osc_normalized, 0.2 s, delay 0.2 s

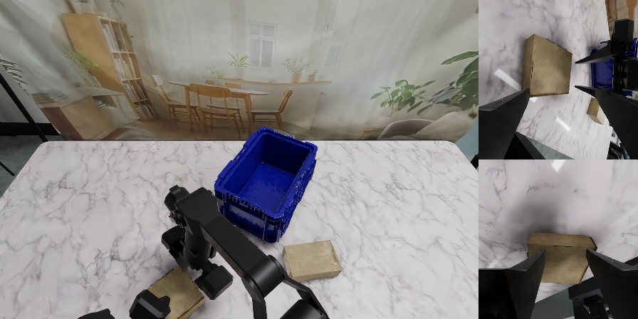R 317 105 57, -21 18 -96, -69 -72 1, 52. L 220 159 97, 70 -25 -67, 53 -45 72, 83. Camera 87 -10 707, 69 1 -73, 2 -100 0

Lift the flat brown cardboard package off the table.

[-0.004, 0.010, -0.014, 0.002, 0.006, -0.038, -0.21, 0.000, 0.000, 0.000, 0.000, 0.000, 0.000, -0.93]
